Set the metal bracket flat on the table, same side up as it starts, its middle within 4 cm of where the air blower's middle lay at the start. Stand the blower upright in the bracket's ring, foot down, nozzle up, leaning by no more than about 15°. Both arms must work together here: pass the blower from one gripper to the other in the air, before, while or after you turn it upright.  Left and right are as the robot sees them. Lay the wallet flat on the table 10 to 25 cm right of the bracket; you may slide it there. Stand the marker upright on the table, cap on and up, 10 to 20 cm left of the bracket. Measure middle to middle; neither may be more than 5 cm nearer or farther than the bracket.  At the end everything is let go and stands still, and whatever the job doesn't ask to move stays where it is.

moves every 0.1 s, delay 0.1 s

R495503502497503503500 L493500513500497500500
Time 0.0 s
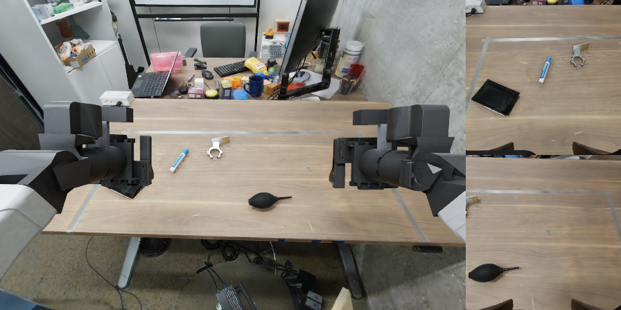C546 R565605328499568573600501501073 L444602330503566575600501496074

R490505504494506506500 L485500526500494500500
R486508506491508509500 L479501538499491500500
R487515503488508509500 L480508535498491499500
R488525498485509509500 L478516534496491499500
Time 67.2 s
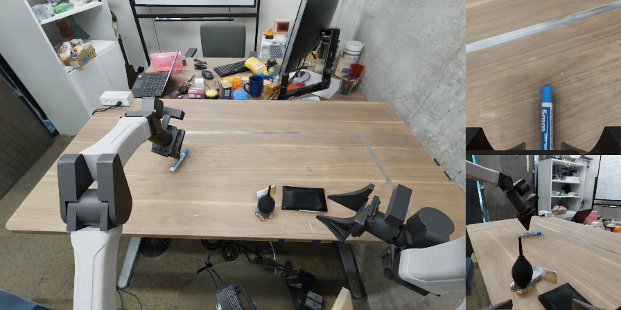C546 R559632325420500561561501580074 L446649388517584552594501467044

L510503523506502500500
L508504517504502500500
L506504511503502500500
L506503509502502500500
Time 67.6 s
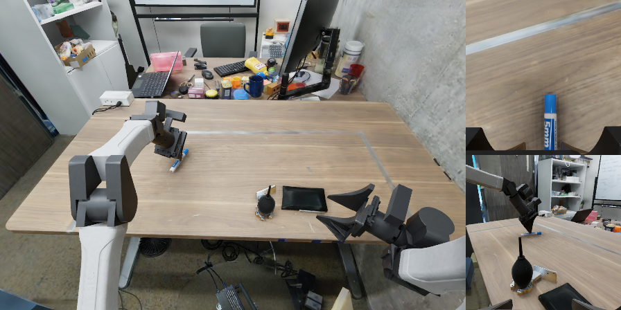C546 R559632325420500561561501580074 L446654391517583553594501467044

L507502508
L507502508
L506502509502502500500
L506503508
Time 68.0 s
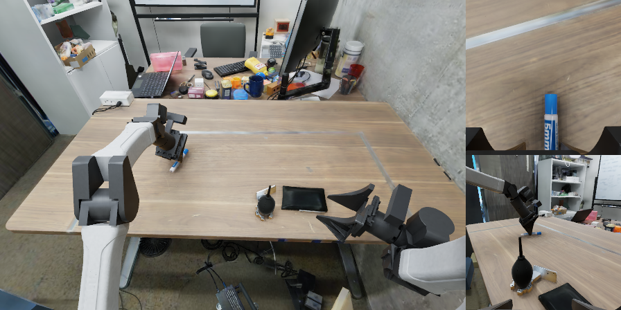C546 R559632325420500561561501580074 L446656391517584552594501466044

L507505507
L507502505
L506499506
L507499506
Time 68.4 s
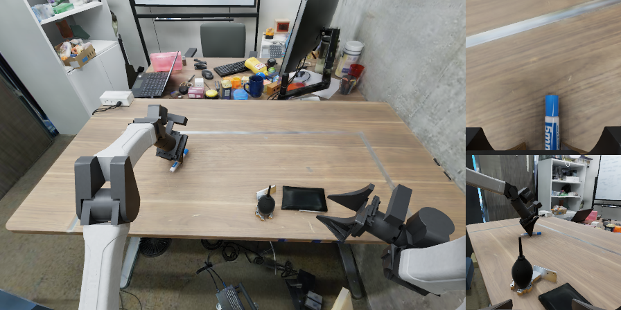C546 R559632325420500561561501580074 L446658392517584551594501467044

L506499506
L506499506
L507499506
L506499506
L506499506
L508499505502501500500
L510499504502500500500
L510499504
L510499504
L510499504
L510499504
L509499504
L509499504
L509499504502500500460
L509499504502500500460
L507500502501500500469
L501499499499500500485
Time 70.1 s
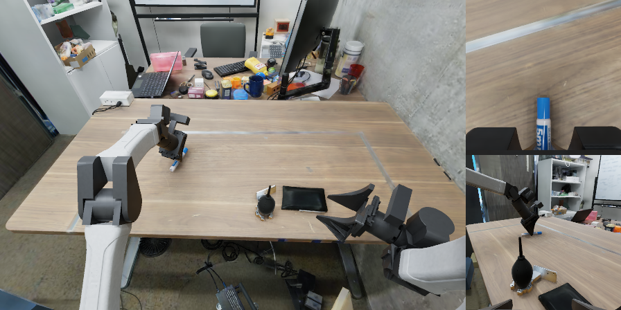C546 R559632325420500561561500580074 L449658393518583553594502465015

L495500498499499500486
L493499498499498500486
L488477495500501500490
L483454493501504501490
L475456481499508501490
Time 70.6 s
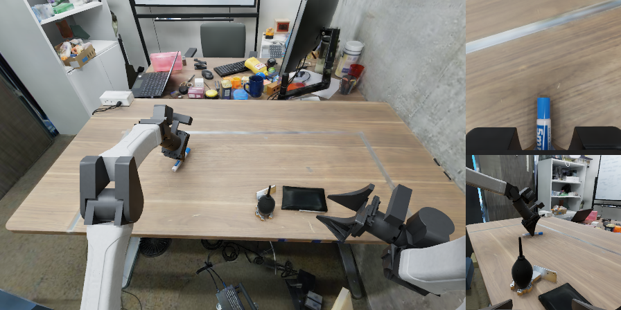C546 R559632325420500561561500580074 L451657393519583553594501465015

L470460471498512502490
L471467466497514502490
L473470461499517502490
L476471462502521501490
